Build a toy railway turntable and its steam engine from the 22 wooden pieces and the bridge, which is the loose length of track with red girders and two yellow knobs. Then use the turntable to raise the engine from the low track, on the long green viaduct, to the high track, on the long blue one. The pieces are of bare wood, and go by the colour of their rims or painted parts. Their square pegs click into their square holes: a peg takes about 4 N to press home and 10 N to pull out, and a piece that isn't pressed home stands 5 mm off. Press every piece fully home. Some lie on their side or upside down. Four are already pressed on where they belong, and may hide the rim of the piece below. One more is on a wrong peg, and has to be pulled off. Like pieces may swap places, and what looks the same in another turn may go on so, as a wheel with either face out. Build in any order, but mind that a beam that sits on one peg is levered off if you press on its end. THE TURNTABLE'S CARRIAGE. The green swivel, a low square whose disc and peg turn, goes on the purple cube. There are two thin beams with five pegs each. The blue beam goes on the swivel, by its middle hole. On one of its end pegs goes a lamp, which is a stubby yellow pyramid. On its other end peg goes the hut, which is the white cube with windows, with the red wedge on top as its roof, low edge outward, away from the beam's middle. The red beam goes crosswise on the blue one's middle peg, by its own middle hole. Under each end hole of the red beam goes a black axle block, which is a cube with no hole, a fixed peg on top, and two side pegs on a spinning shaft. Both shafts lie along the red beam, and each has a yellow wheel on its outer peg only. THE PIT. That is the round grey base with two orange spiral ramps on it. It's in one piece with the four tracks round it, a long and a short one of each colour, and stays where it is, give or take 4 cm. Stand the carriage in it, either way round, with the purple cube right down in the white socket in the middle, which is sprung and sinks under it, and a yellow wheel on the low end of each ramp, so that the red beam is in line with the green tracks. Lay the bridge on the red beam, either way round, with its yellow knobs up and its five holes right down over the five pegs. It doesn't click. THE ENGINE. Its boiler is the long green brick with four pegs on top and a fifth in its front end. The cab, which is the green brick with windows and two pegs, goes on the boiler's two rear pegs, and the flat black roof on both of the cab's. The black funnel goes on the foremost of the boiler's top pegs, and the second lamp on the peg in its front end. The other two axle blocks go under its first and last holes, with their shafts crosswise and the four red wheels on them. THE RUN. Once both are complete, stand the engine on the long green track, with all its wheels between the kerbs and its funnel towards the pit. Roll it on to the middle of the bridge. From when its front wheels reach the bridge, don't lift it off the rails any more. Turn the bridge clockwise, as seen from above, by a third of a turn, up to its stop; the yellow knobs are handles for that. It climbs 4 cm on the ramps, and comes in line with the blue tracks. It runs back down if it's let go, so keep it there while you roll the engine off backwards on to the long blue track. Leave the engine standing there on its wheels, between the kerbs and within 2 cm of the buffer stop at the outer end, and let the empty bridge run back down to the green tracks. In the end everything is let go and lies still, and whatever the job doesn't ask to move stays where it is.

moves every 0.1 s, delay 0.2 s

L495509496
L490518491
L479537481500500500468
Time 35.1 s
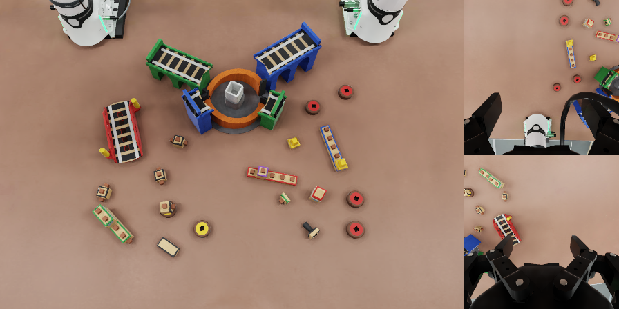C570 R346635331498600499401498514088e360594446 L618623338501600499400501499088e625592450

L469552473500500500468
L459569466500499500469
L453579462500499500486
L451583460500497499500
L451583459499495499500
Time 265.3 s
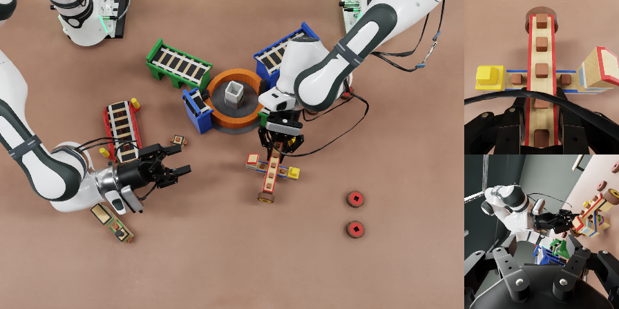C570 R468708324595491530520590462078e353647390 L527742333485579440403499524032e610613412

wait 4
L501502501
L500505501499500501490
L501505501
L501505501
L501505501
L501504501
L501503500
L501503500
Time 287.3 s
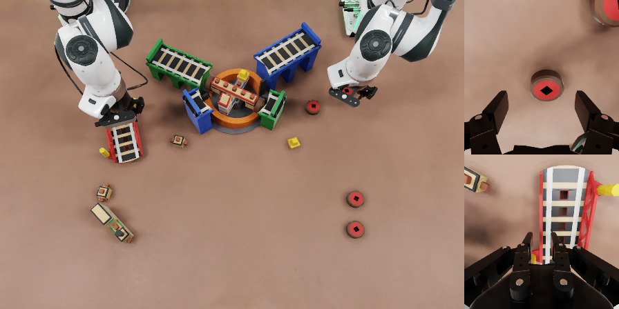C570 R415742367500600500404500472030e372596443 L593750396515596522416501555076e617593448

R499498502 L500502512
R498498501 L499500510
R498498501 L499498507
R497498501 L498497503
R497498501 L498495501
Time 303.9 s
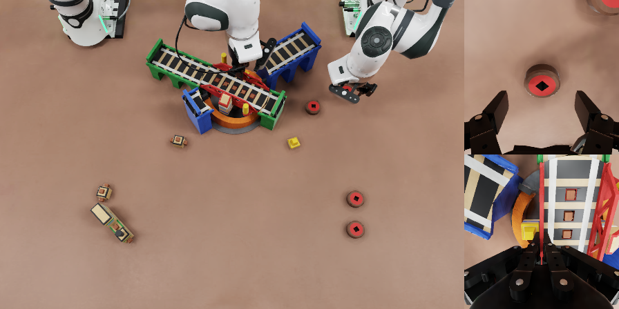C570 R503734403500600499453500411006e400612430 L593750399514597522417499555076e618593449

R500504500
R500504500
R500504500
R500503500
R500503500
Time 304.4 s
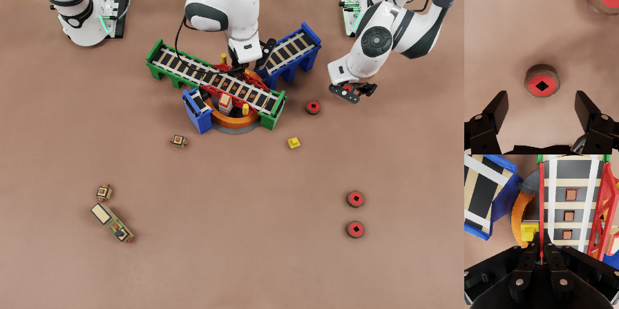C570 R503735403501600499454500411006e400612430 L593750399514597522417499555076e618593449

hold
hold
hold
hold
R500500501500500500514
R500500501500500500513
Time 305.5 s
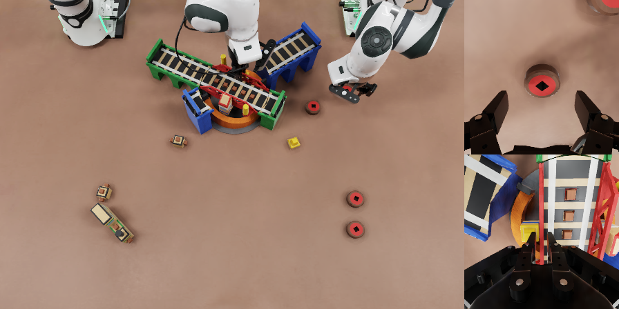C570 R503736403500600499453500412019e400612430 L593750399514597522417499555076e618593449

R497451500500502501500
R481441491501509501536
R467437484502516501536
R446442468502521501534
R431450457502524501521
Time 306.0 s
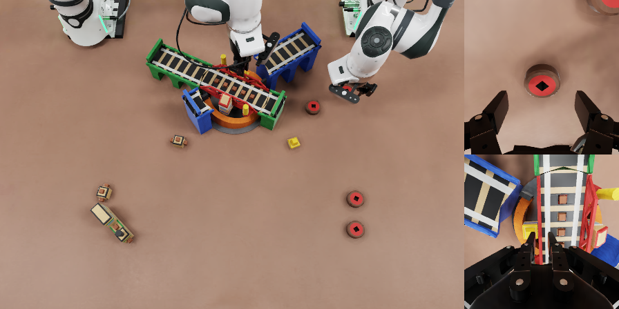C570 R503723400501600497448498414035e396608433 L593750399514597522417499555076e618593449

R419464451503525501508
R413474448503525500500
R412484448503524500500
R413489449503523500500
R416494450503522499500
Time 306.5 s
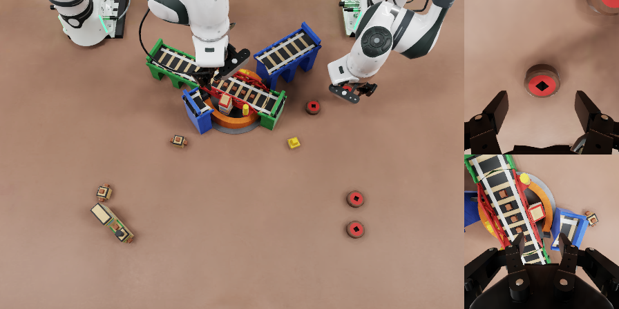C570 R481710380500600497426498432056e386600439 L593750399514597522417499555076e618593449

R418498450503521498500
R421503450502521497500
R423506449502521497500
R426512449502521496500
R428516448502521496500
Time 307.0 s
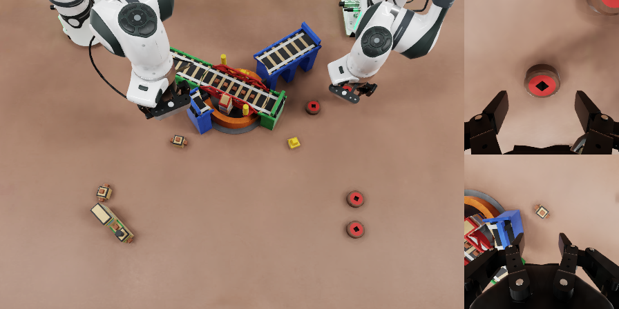C570 R450710355497600497410496457056e378598440 L593750399514597522417499555076e618593449

R432523447502521496500
R435530446502522496500
R439537444502523496500
R441541441502523496500
R444546441502522497500
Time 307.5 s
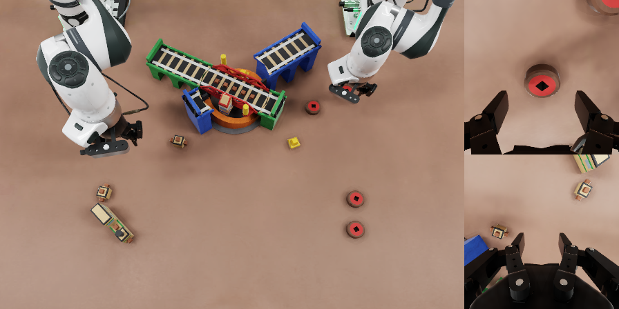C570 R419718334497600498401497484056e372600433 L593750399514597522417499555076e618593449

R447550442501522497500
R459549453501520498500
R470547462501517498500
R484538475500512499500
R494529484500509499500
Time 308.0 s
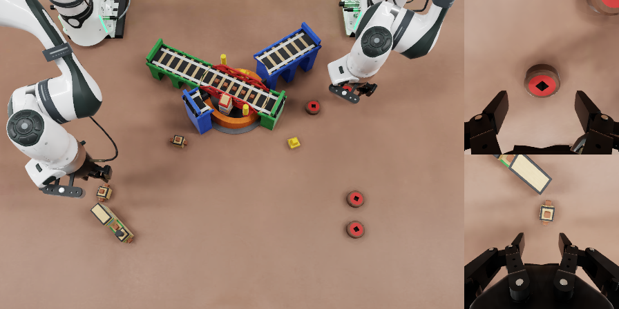C570 R396737315499600500401499514056e368610416 L593750399514597522417499555076e618593449

R499519491500505500500
R500511494
R499504495
R499500496
R498498496
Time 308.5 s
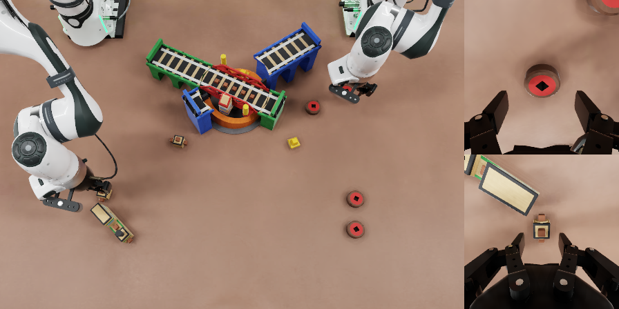C570 R395747312500600500402500521056e368616409 L593750399514597522417499555076e618593449

R498498496
R498498496
R498498496
R498499497
hold
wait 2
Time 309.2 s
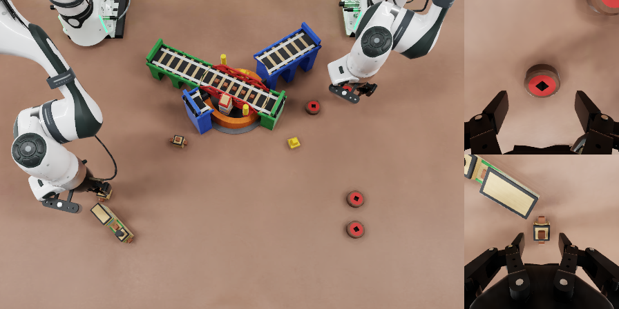C570 R395746311500600499402500522056e368617409 L593750399514597522417499555076e618593449

hold
R500507500 L501507502
R500513500 L502513503
R500519500 L502520504
R501523499 L503524505
R501522499 L503526504
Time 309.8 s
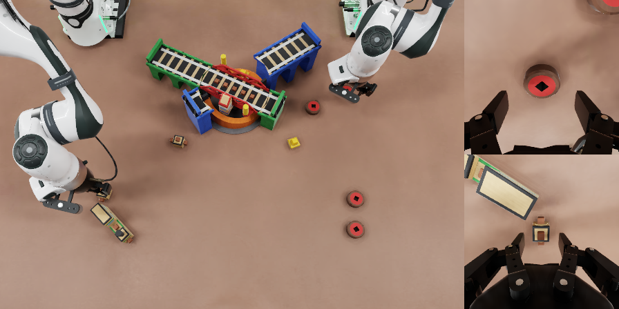C570 R395748311500600500402499521056e368617408 L593751399514597521417499555076e618593449

R501520498 L503527503
R501515498 L502524502
R501511498 L500521502
R501507498 L499517501
R500504498 L498514501
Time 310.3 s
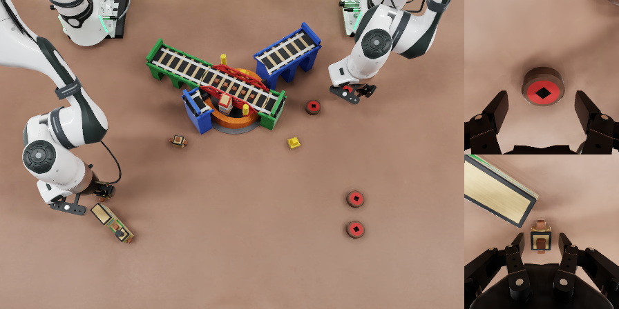C570 R395756311499600501402499521056e369621405 L595757401513597521416500554076e614594446

R500502498 L498512500
L498510499
L498509499
L498508499
L498508499
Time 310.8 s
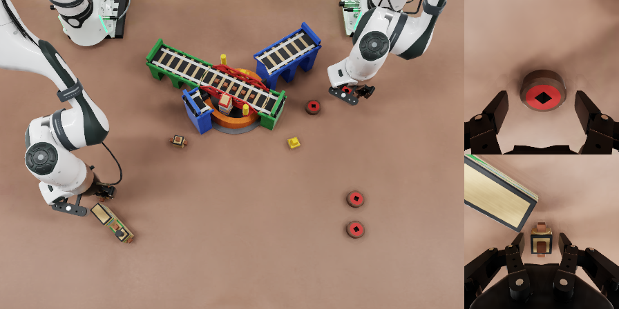C570 R395758311499600500402499521056e369622404 L595759402514597521416500555076e611595444

L499508498
R500501500499500499460 L499506497500500499460
R500501501500500499460 L499504496500500499460
R500501502500500500460 L499501497500500499460
R499500502500500500464 L499499498500500500460
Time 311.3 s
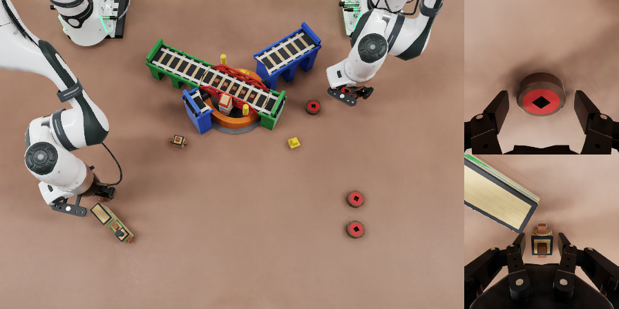C570 R395758310500600499402500521045e369622404 L595761402514597522417499555067e609596443

R499500502500500500469 L500498499500500500460
R499500502500500500469 L500499501500500500460
R499500502500500500469 L500498502500500500460
R499500502 L500498502
R499500502 L500498502
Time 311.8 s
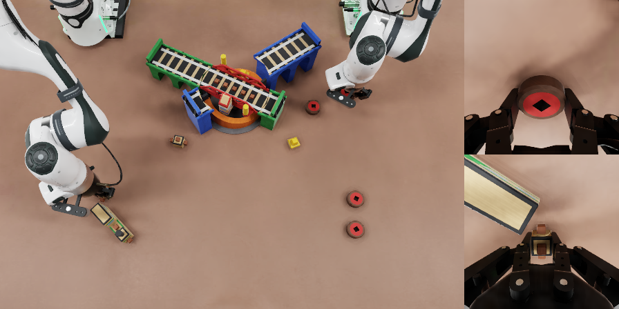C570 R395758310500600499402500521032e369622404 L595762401514597522417500555052e607597442

R499500502 L501499502
R499500502 L500499502
R499500502 L500499502
R499500502 L500499502
R499500502 L501499502
R499500502 L501499502
R499500502 L501499502
R499500502 L501499502
R499500502 L501498501
R499490502 L500488501
R499479502 L500478501
R504464503502505498490 L497463499499495503490
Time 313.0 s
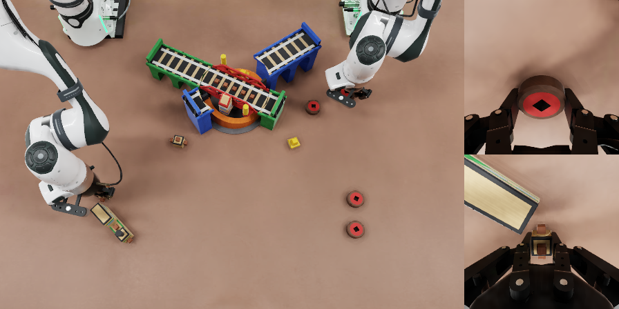C570 R395758310500600499402500521032e369622404 L595762401514597522417500555052e608596442

R510449503504509495490 L493451496497490506490
R534444508507517491490 L480441488496481512490
R558445512510524486490 L470435482494474516490
R580456514513528484490 L458436475495469519490
R593467514514529483490 L449439470497465521490
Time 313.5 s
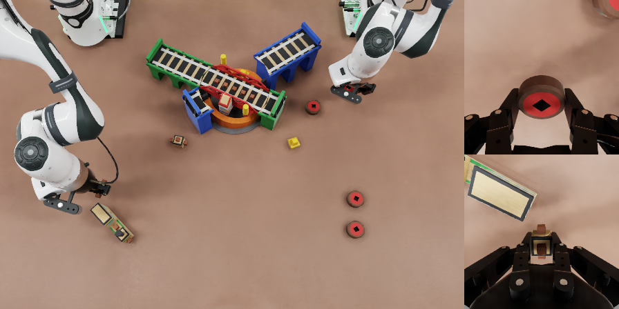C570 R399746313504600503406502535032e369618408 L591748398507598521411497545052e620593451

R599478513516529484490 L442446464499464521490
R602484512517528484490 L439453457501464521490
R604488511518527485490 L434460453504465520490
R605491509518527485490 L432466449505466520490
R606491509519526486490 L431473445507467519490
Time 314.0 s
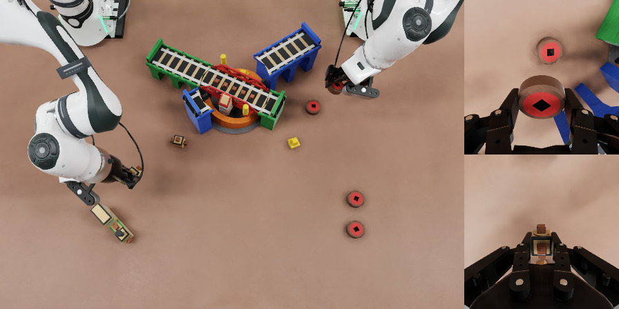C570 R430738322523596515426507567031e374617409 L571729387472595515404471503052e632591458

R607489509520525486490 L431481440508468518490
R606485509521524487490 L431490436510469517490
R605480509522523487490 L431496434510471516490
R592476506520519488490 L430501433511473517490
R580472504517516489490 L429504432512474518490
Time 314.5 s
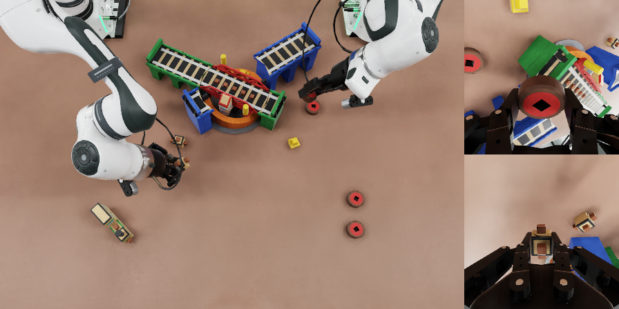C570 R464736329539588525453496588031e382624406 L545717372441580507424448460052e622593452

R562471501512510491490 L427507432513476519490
R549470500508506492490 L426510432514477520490
R539472499505503493490 L427513434515479520490e438540450
R533475499504501493490 L429516434517479521490e445544448
R527480499503500493490 L439516441517482519490
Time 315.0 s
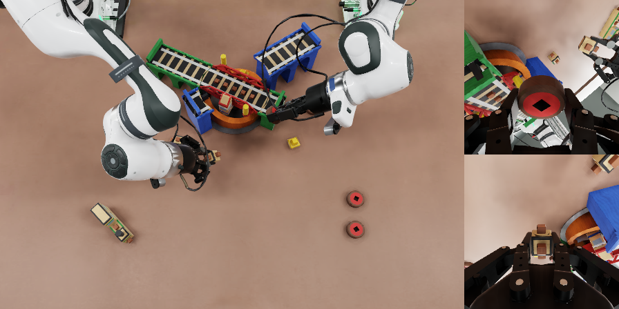C570 R481731332546584529465487593031e388628404 L521715355422563500454443432052e603598442

R522484499503500493490 L447515447516485517490
R519487498503500494490 L460512457512488513490
R518487498504501494490 L468509465510491510490
R518487498504501494490 L477506473507493508490
R518487498503500494490 L483505478506494506490
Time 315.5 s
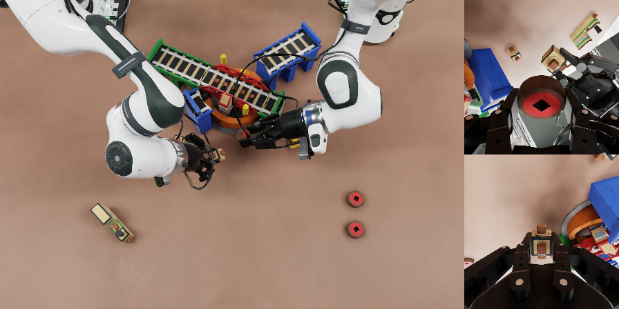C570 R484729332546584529465487593031e389629404 L501718340411545494481450415052e589609429

R516489497502500494490 L489505483504495504490
R513492496501500496490 L493506486503496503490
R508495496500499497490 L495506488502497502490
R503498498 L496507488501497502490
L496507488501498502490
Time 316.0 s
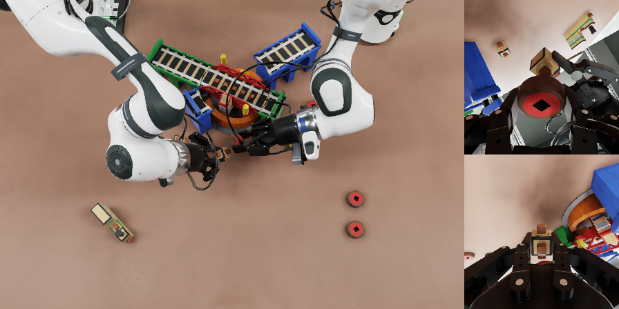C570 R488726332551580532466485593031e389630404 L497717337409542493485453413052e587612427

L496507489501498502490
R498500501 L497508490
R498500501 L497507493
R498500501 L498504496
R498500501 L499501499
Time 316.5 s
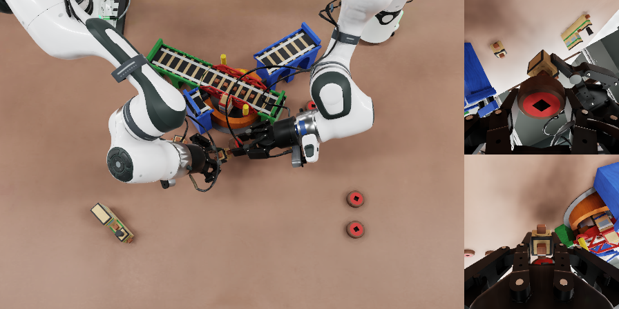C570 R489726331551580532465486592031e390631403 L497718335409540492488454412052e587613425

R498500501
R498500501 L501497501
R498500501 L501497502
R498500501 L501497502
R498500501 L501498502
R498500501 L501498502
R498500501 L501498502
R498500501 L501498502
L501498502
L501498502
L501498502
L501498502
R500498500 L502499502
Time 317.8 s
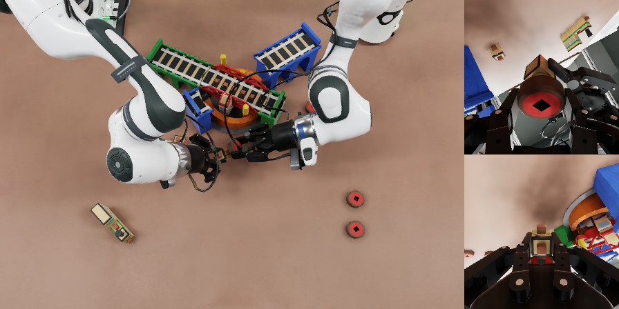C570 R488726331551580532464486592031e390631403 L496719334409540492488454412052e586615424

L502500502
L502501502
L502501502
L501501502
hold
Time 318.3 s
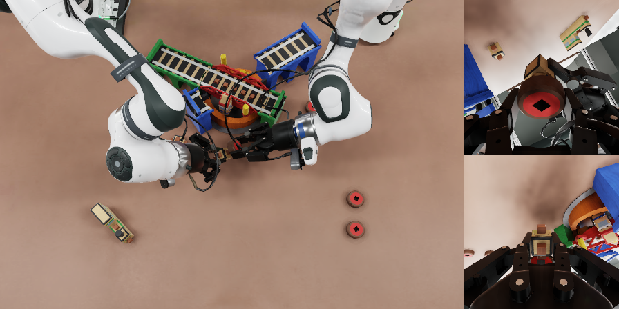C570 R488726331551580532464486592031e390631403 L496719334409540491488454412052e586615424

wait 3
R503498500500502500490
R505496501501503501490
R505496502
R504497502
R504498502
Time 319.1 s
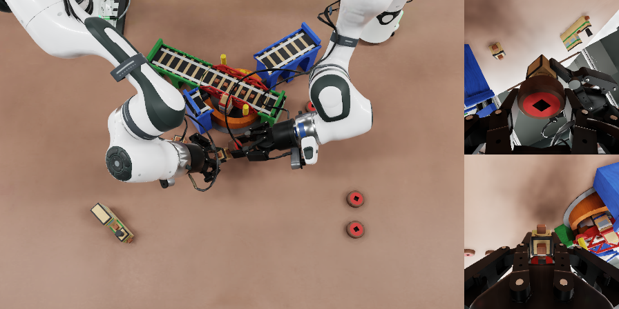C570 R488725331551580531465486593031e390630403 L496719334409540492488454412052e586614425

R504499502
R503500502
R503500502
R502500501
hold
